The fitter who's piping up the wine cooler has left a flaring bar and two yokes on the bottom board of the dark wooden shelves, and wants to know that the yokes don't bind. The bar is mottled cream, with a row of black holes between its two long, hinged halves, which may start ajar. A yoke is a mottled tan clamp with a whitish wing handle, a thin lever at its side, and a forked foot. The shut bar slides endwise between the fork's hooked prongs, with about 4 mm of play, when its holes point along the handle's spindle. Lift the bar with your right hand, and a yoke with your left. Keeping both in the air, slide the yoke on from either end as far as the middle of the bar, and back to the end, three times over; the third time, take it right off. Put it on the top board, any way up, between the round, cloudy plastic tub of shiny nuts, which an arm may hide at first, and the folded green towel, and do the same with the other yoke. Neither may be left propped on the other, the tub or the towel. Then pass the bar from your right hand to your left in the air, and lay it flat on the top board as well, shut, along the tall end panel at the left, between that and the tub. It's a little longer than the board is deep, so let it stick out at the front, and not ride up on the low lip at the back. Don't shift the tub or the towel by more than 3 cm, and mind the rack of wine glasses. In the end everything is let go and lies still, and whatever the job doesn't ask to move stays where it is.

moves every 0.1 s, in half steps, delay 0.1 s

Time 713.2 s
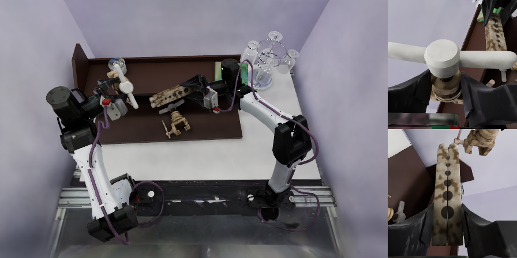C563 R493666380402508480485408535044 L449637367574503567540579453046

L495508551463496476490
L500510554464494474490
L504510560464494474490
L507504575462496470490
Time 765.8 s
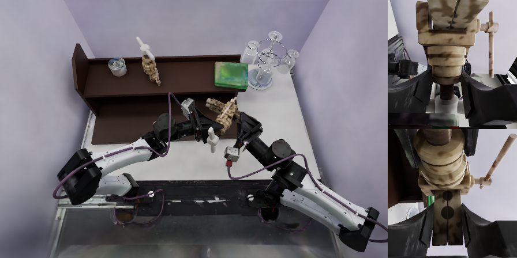C563 R546665350437499578504400502044 L530665339596495528492401510046

R498490499 L431506554
R494490495503494502490 L419504550
R490490493505492504490 L437504526
R486490492505490504490 L437508518
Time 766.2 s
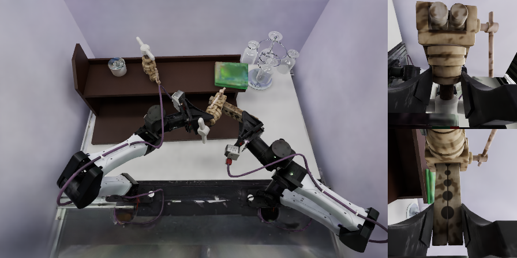C563 R548665352441499580505400502044 L520664349594495532492401508046

R486494492503490502490 L441512516500506503490
R488496493502492501490 L445516514498506503490
R494498495 L446516520
R495498496 L455516517
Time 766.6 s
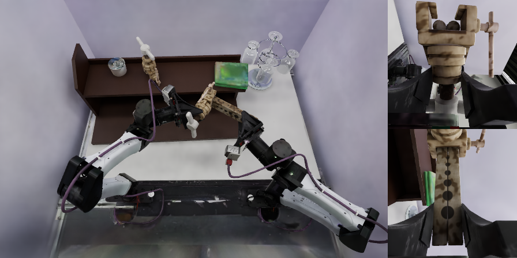C563 R547664351439497579506400501044 L511663354595494531492401507046

R497498498 L461518513
L466518512
L478522506494504501490
R506498502 L482524504493506502490
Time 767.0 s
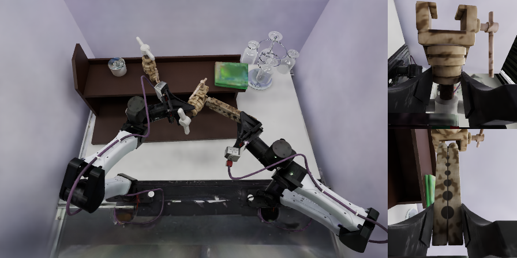C563 R545664350436497577506400501044 L505662356595492531491401505046

R508498503 L485526504492506504490
R506498502 L483530510489504505490
R504498501 L482534514486502505490
R504498501 L481534516485502504490
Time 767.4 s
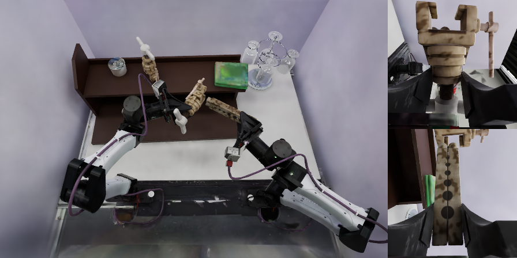C563 R545664350436497577506400501044 L502660355596491527490401502046

R504498501 L483534517485502504490
L490536517484500505490
L495538516482498504490
L500538517482498504490
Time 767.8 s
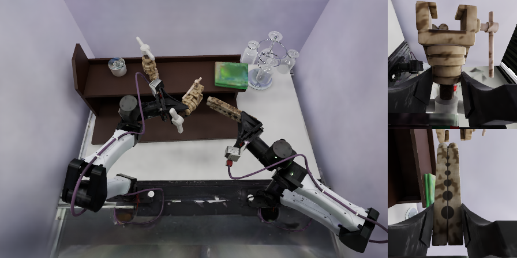C563 R546664350437497578506400501044 L500660355596490525490401500046

L500538520482496504490
L500538520481496506490
L501540523479494505490
L499538522479494505490
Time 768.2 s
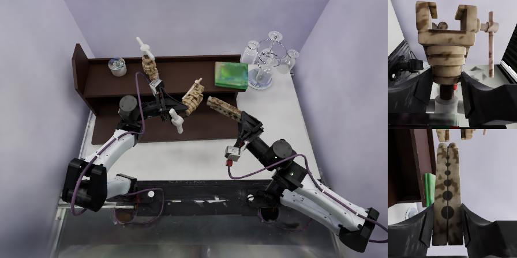C563 R546664350437497578506400501044 L500660355596490524490401500046

L500532517482494504490
L499526512485496504490
L500518507490496503490
L499512504494498501490
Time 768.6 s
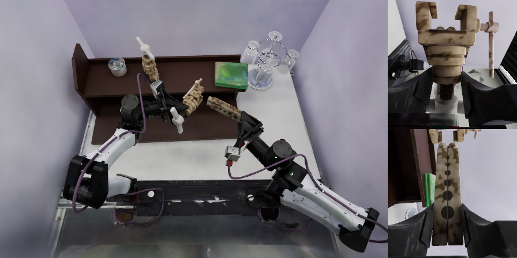C563 R546664350437497578506400501044 L500663357596493526491401507046

L499506502
hold
hold
L500496497
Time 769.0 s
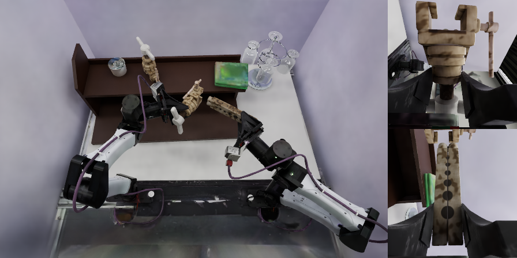C563 R546664350437497578506400501044 L500665358596495528492401510046

L500496497
L479486509507498508490
L456478523510496517490
L443466530515494531490
L444444526523496539490
L457434511530500547490
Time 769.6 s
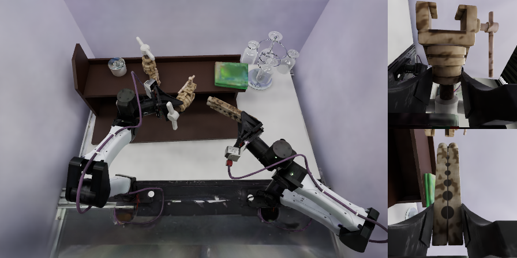C563 R546664350437497578506400501044 L493665365594503535499401511046

L466442495528506550490
L474460491523506554490
L478476496515504553490
L484494508510502554490
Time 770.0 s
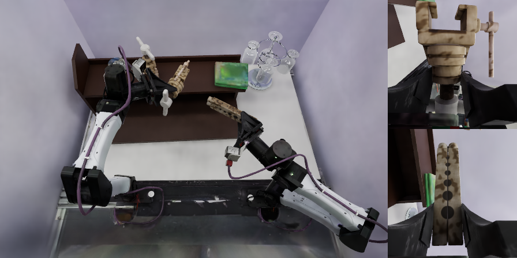C563 R546664350437497578506400501044 L487653371589518543522402495046

L488502516507500555490
L497504518508500553490
L504494515512502551490
L516486512513504549490
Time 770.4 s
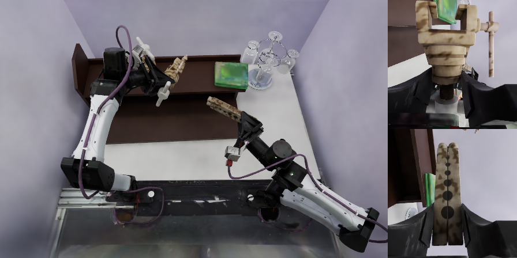C563 R546664350437497578506400501044 L483653380576539551548412495046

L523480517516504549490
L527480524517504547490
L528486530517502547490
L528494536517500547490
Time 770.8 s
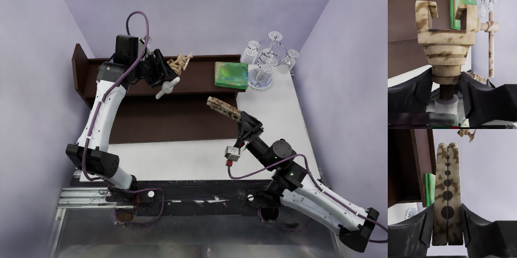C563 R546664350437497578506400501044 L486653386562555556569428494046

L529498538517498547490
L531500542519496549490
L530500547520496547490
L526506549522494548490
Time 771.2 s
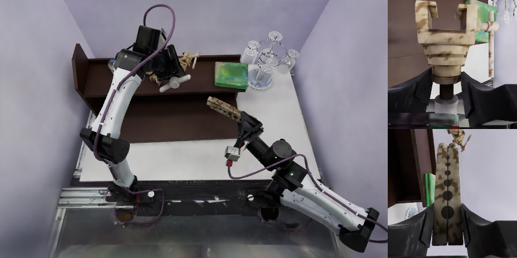C563 R546664350437497578506400501044 L491657395544567560586449495046

L522510551520492547490
L517518552519490549490
L513522554519488549490
L504530552519486551490
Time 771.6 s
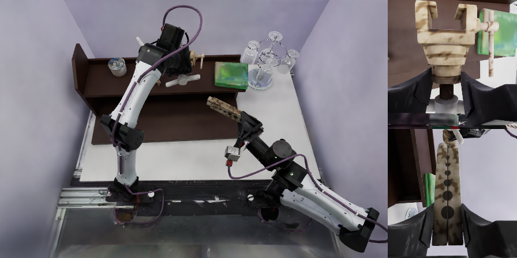C563 R546664350437497578506400501044 L496664405525572565595470497046

L493536550519486551490
L486516529516490539490
L479512529516490536490
L478506533518488533490
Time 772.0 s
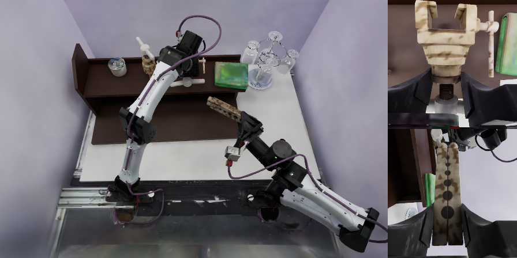C563 R546664350437497578506400501044 L498677412505574567600492501046

L478506536520488534490
L486512529517492527490
L491510519515496521490
L493502510512498514490
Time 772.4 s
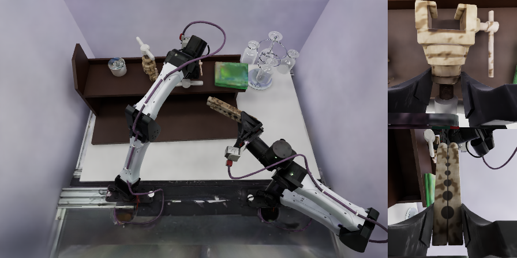C563 R546664350437497578506400501044 L496684417493573568600504506046

L490490503512500511490
L492486501509500509490
L494490495507502508490
L492494494504502508490
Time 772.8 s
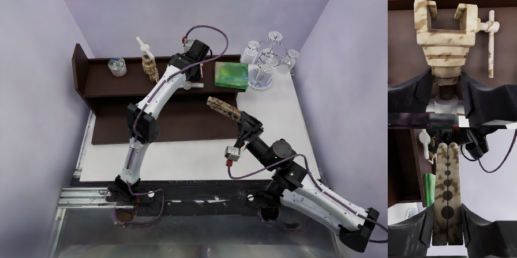C563 R546664350437497578506400501044 L497687418491570570600507506046

L490500493504502508490
L490506493502502507490
L490510493501502508490
L492510494500502510490
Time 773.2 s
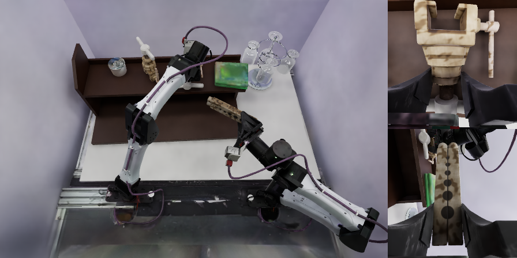C563 R546664350437497578506400501044 L497687418491569572600506506046

L492508494499502509490
L492508494497502510490
L490508493497502510490
L490508493497502510490
L490508493497502510490
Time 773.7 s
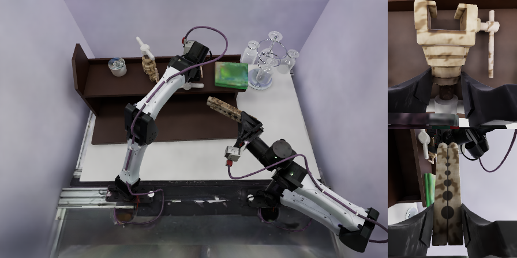C563 R546664350437497578506400501044 L497687418491568572600506506046

L492508494499500509490
L492508494497500508490
L490508493498500506490
L490508493496500505490
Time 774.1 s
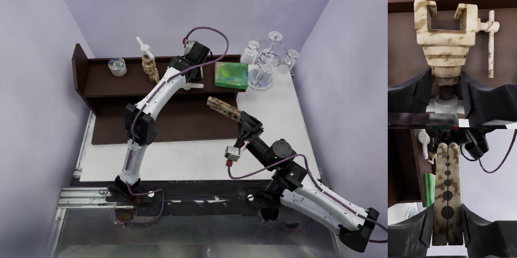C563 R546664350437497578506400501044 L497687418490568573600508506046

L492508494496500505490
L492508494495500504490
L492508494495500504490
L492508494495500504524
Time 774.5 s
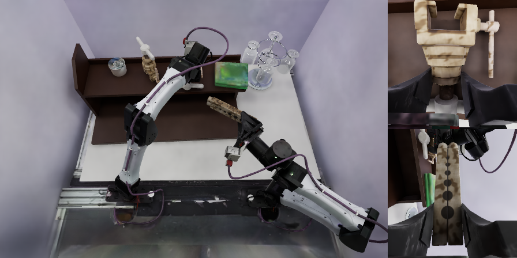C563 R546664350437497578506400501044 L497687418490567573600508506046

L492508494495500504524
L492508494495500504523
L497510490493502502500
L502512487492502501500
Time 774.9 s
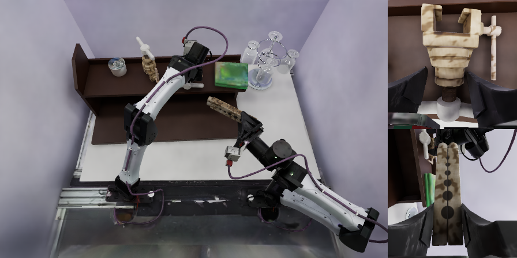C563 R546664350437497578506400501044 L495687419488566574599509507068

L505512486492502501500
L504512488492502501500
L505508489494502501500
L509506494
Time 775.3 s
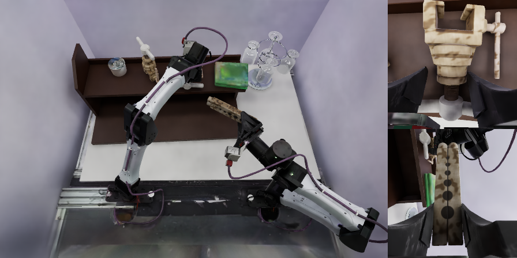C563 R546664350437497578506400501044 L494687418487567573599511507068

L510508497
L508508499
L506508502
L506508502
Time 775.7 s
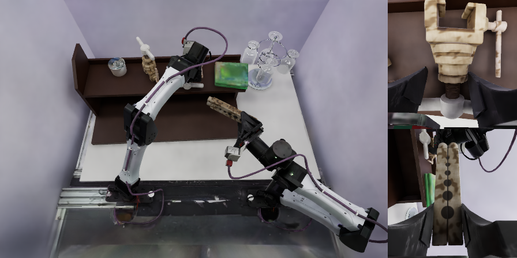C563 R546664350437497578506400501044 L494687417487568573599511507068

L506508502
L504506501
L503502500
L502498501
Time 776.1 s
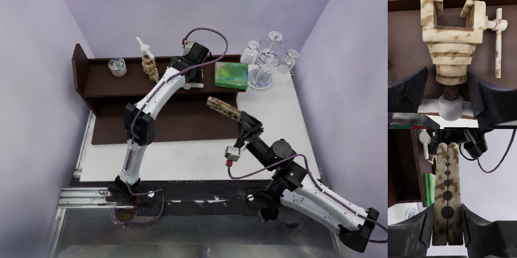C563 R546664350437497578506400501044 L495688417488568572599511506068

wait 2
R482500507491490499490 L506470492505500496500
R463502513481480496490 L512440484510500493500
R463500513481480496490 L512440484510500493500
R456490513475476497490 L513422475513500492500
R451480506473470500490 L508412469515500493500
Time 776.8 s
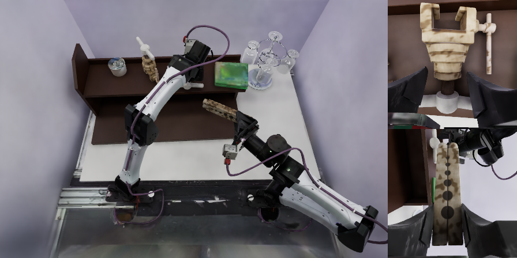C563 R542669353434507574501401510044 L497684417490567574599508505068

R460462501481474506490 L500418470514498495500
R460458503482474507490 L483410458517506497500
R460466501482476504490 L468404445520512500500
R459472502479474502490 L459398438523516502500
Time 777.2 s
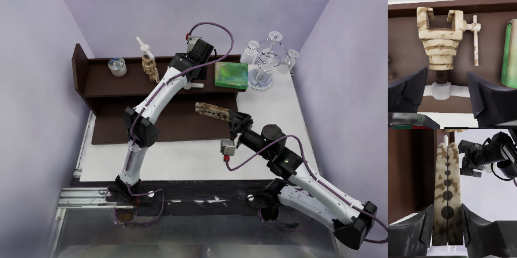C563 R536670355426517565498403523044 L500678413494565576600506503068

R456474505477474501490 L462386437530524500500
R458474504476474500490 L469390440532528501500
R458472504477474501490 L472412443528532503500
R454474501474472501490 L471424442526534504500
